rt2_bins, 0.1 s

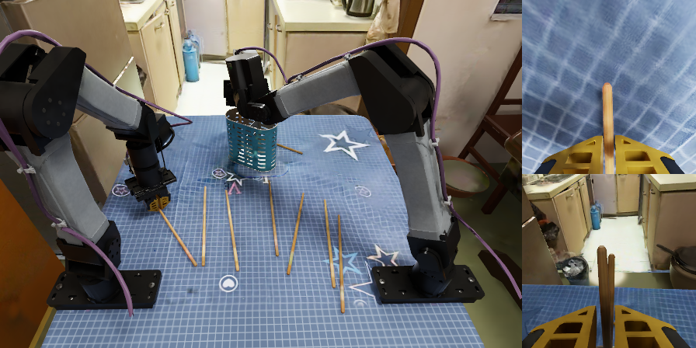R 460 57 222, 97 14 -19, 12 -99 -8, 7. L 224 266 14, -2 1 -100, 57 -82 -2, 4. Camera -319 21 582, 76 -2 -65, -2 -100 0

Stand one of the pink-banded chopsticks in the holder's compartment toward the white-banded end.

0 128 128 128 128 127 128 196 130 126 140 127 123 125 255
